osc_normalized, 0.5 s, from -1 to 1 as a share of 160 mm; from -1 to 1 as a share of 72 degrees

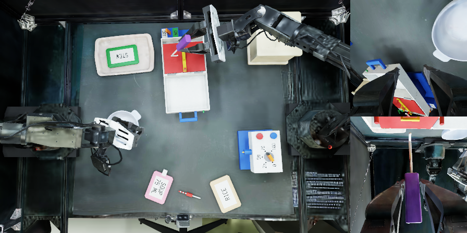R 245 -6 213, -12 85 -51, -99 -14 -1, 20. L 10 144 144, 8 -46 -88, 35 84 -41, 35. Camera -9 5 871, 7 2 -100, -1 -100 -2

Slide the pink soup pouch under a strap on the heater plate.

[0.000, 0.000, 0.000, 0.000, 0.000, 0.000, 1.00, -0.516, -0.308, -0.296, 0.370, 0.365, -0.086, -0.08]
